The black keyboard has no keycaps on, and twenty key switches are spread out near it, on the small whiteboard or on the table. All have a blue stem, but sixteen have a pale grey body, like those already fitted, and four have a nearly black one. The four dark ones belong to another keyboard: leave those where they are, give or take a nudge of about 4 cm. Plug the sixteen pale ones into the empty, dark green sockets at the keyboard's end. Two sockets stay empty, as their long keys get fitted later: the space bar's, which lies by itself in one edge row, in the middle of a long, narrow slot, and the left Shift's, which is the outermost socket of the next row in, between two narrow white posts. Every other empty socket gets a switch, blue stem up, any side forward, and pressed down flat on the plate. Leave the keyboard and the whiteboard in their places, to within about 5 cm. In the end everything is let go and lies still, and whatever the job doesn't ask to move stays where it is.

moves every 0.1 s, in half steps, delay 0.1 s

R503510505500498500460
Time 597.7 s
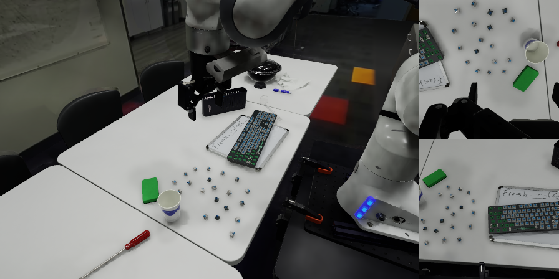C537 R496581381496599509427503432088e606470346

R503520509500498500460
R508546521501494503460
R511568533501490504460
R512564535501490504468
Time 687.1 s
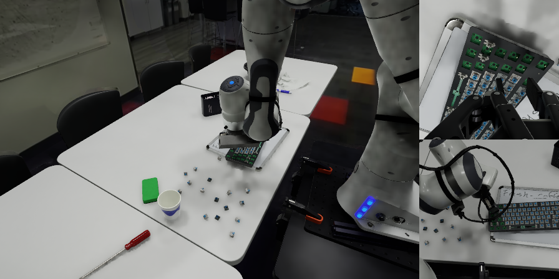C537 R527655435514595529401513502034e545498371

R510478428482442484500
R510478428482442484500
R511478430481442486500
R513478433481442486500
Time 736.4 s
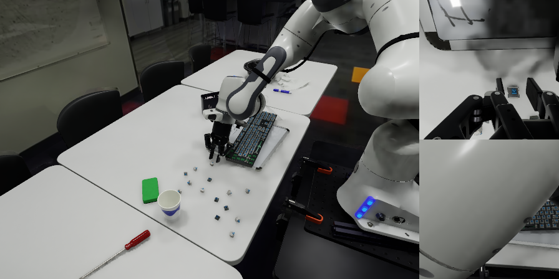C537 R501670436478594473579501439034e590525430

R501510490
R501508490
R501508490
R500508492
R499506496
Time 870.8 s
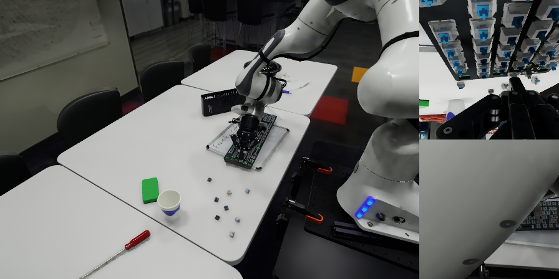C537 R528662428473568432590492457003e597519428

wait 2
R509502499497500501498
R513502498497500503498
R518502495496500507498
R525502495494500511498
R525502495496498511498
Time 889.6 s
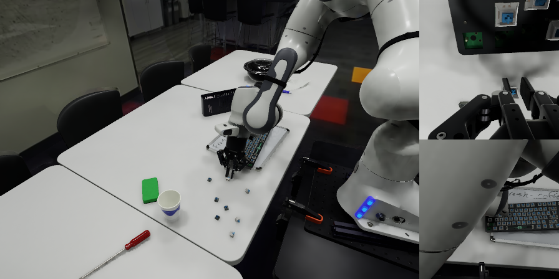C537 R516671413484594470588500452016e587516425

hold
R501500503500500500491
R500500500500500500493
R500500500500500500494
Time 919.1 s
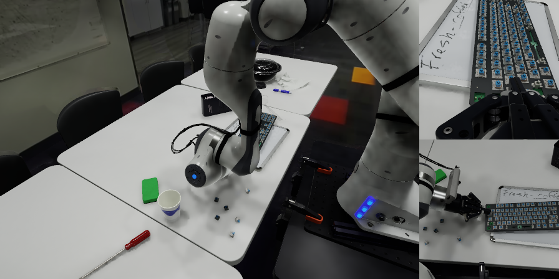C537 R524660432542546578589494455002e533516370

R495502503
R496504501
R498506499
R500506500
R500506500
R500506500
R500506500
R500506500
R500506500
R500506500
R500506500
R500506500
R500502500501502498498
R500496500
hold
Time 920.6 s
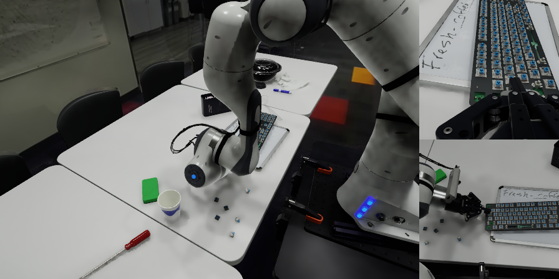C537 R524660433542546578589495455002e532516370

R500498500
R499498497
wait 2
R499498496
R499498496
R499498496
R499498496
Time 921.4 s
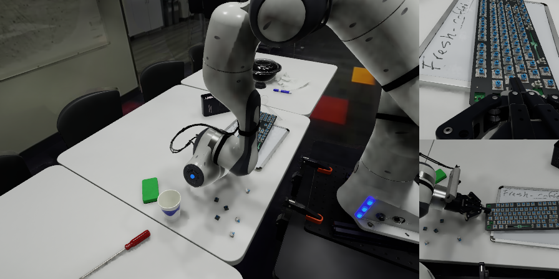C537 R524660433543546578589494454002e532516370

R499498496
R499498496
R499498496
hold
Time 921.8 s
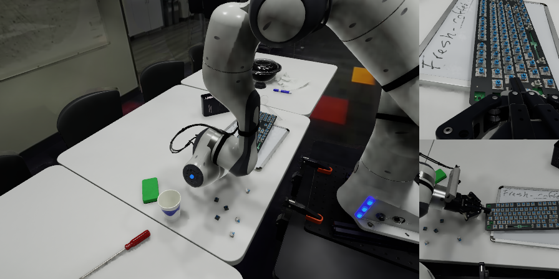C537 R524660432543546578589494454002e532516370

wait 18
R497498501
R496500501
R496502501
R496504501
R496506501
R496506501
R496506501
R496506501
R496506501
R496506501
R496506501
R496506501
R497508501
R497508501
R500506500
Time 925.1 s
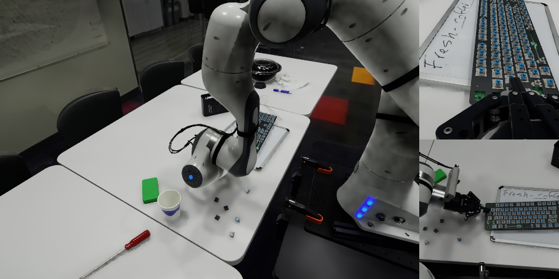C537 R523660432543546578589494454002e532517370

R500504500
hold
hold
hold
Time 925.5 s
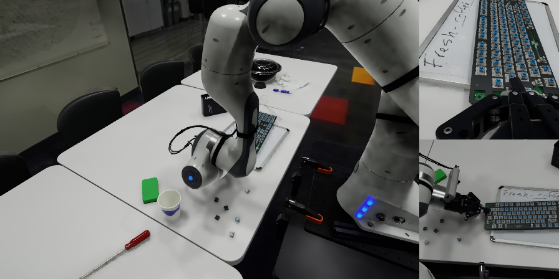C537 R523661432543545578589494454002e532517370

R509500499
R514502496497500503498
R516502497
R521502494496500507498
R526502491495500509498
R530502493494500511498
R530502493493498517498
R530504493492498518498
R529504494489498522498
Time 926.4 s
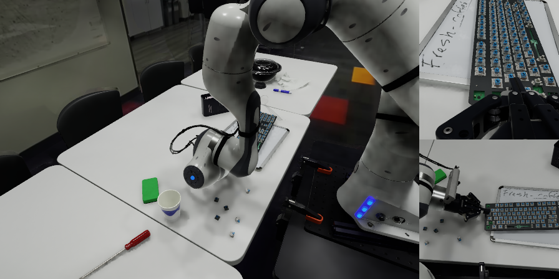C537 R524661432542547578589497454002e532516370

R526504496489498522498
R522504496490498520498
R520504498490500518498
R520504498492500512498
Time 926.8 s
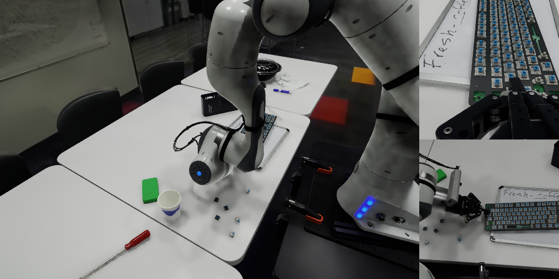C537 R524661432538552577589503455002e534513371

R518504497493500510498
R518502497493498508498
R518502497494498506498
R518502497494498506498
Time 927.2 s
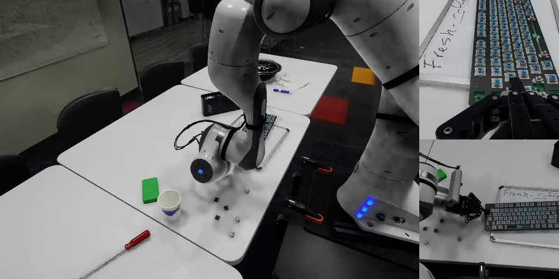C537 R524661432536553577589504455002e534512371

R518502497494500506498
R515502498495502503498
R511502499
R506502502
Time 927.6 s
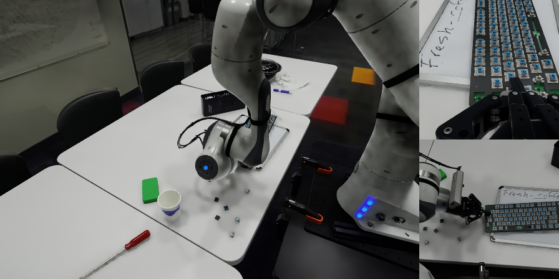C537 R526661431535556575589505455002e536511372

hold
hold
hold
R500498500502500501514
R503494497502500501509
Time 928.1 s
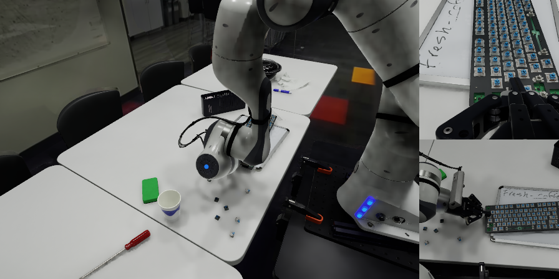C537 R527662431535556575589505455004e536510372

R504476495502500501508
R501458498
R497442495500500506500
R496430492497502510500
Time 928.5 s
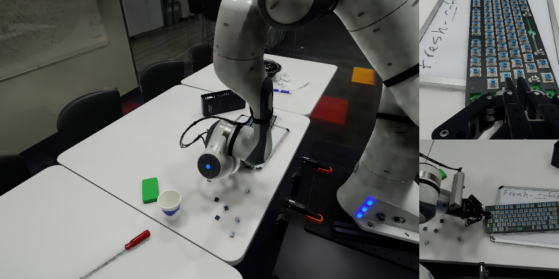C537 R529660430536557574589505454012e538508372

R496436486491506522522
R498446479485510533522
R503460471481514540520
R508466467480518544511
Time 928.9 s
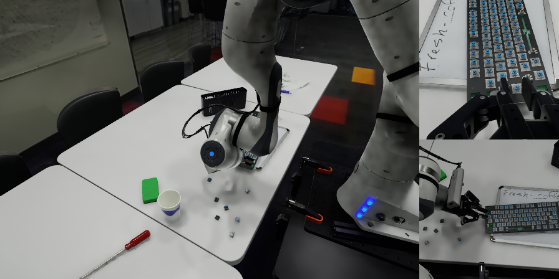C537 R528656426531567568585512449032e543500373

R509470465480520544500
R508472463478520543500
R505474464479520541500
R505474464479522541500
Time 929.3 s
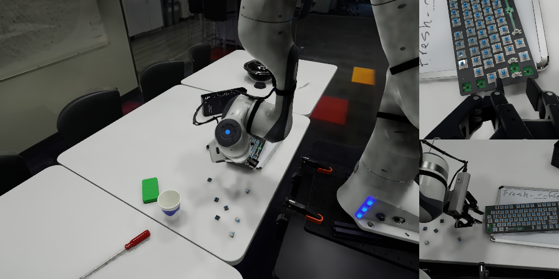C537 R531655419521581555575522438034e551493376

R504474466477524539500
R504476468477524539500
R503476471478524537500
R502478473476526536500
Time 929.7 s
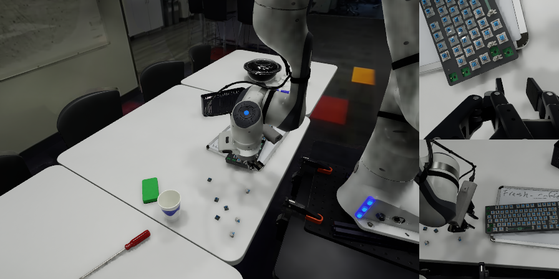C537 R533655412510591540562525426034e557490380

R500480473477526535500
R500482475475528534500
R497482476475528532500
R493484477475528532500
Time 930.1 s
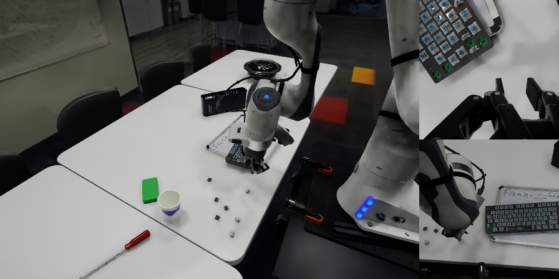C537 R536654404500597523546521414034e563488385

R488498479473528531500
R483510482473528531500
R478530489472528529500
R476548490473526527500
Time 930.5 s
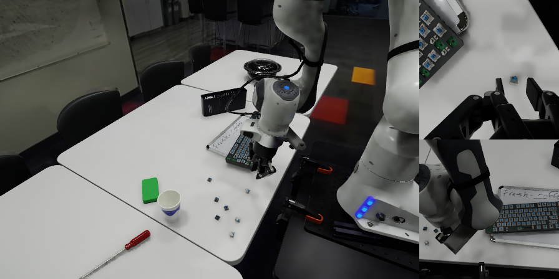C537 R539654398489599508531512406034e572491397

R472562495474522523500
R466568500479520521500e575598628
R460556508489514515500e559582598
R458552512496510513500
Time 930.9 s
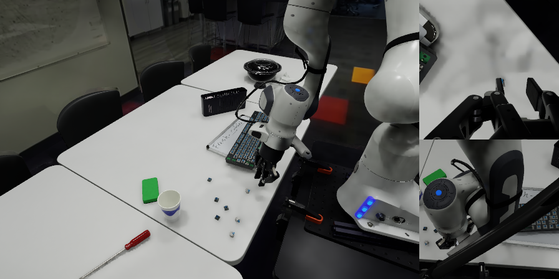C537 R540660394481598495519499402034e582499412

R461548517501504511500
R464540522504500508500
R464536527506498506500
R466534529509498505500e519542531
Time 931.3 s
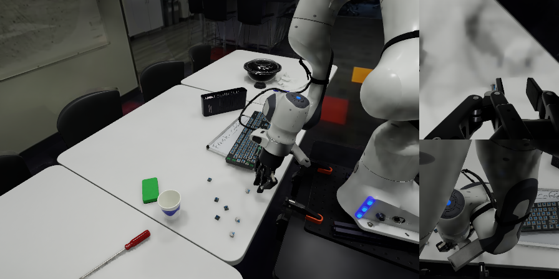C537 R540665392478597492516495401034e588506420

R469532532509496505500e524540531
R473532531510498503500
R477532533508500502500
R477528533510500501500
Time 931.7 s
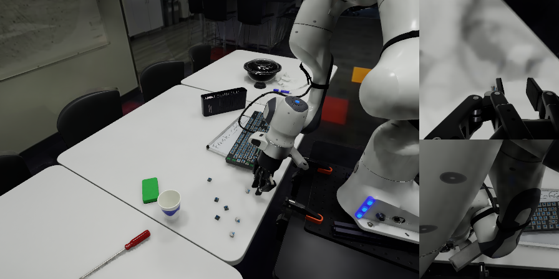C537 R539668392477597492517496402034e590510423

R473524531510500501500
R473520531510500501500e514524515
R473516531510500501500e513520512
R477514533510500501500
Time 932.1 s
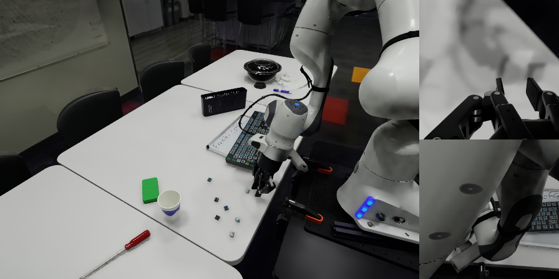C537 R538669392477597492517496402034e591512424

R482512532508500500500
R482512532509500499500
R480510531509500499500
R481510526508500500500
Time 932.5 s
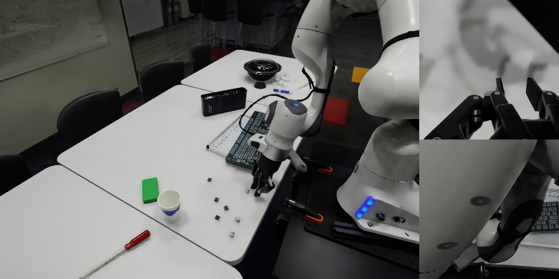C537 R537670394477597493517497401034e593513425

R487508515
R494506506
hold
hold
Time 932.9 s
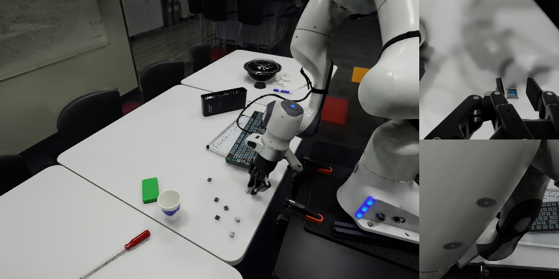C537 R535671396476597496517500401034e593514426

hold
hold
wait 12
R501500498500498500472
R501500498500498500472
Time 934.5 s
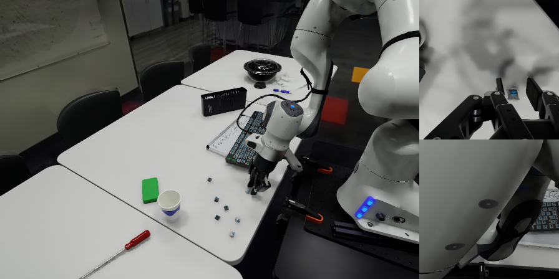C537 R535671396476597496517500401032e593515426

R501500498500498500475
R501500498500500500485
R501500498500500500494
hold
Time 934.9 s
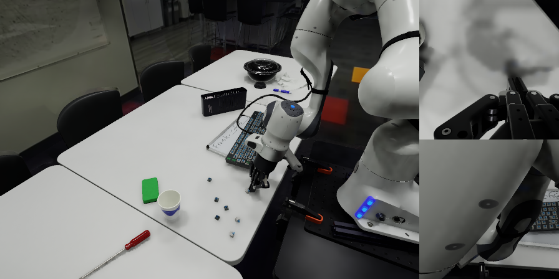C537 R536671396476597496517500402007e593515426

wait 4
R499500502500500500494
R499500502500500500494
R499500502500500500495
hold
